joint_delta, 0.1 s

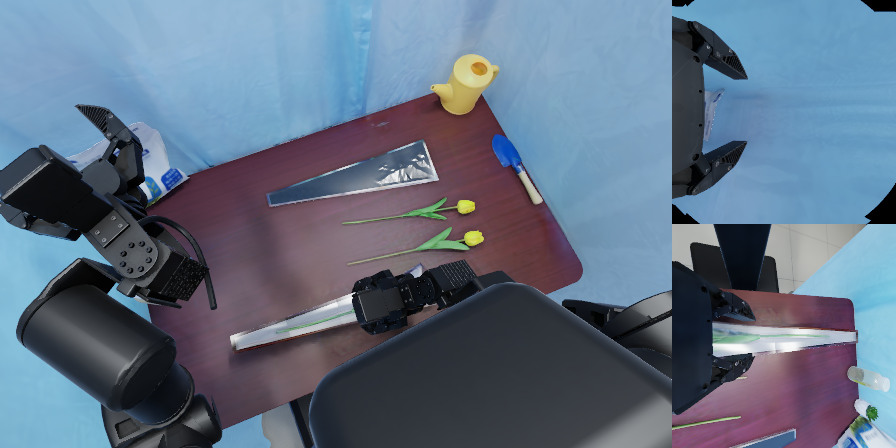R joints 13 -35 50 -148 55 67 71, 175 -24 81, 5 48 -88, 100 -9 0, 62. L joints -17 17 -1 -151 56 68 77, 487 293 470, 89 45 -5, 45 -89 0, 108. Camera 155 40 836, 26 -10 -96, -36 -93 0

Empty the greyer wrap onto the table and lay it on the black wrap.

R504497495498499499499489
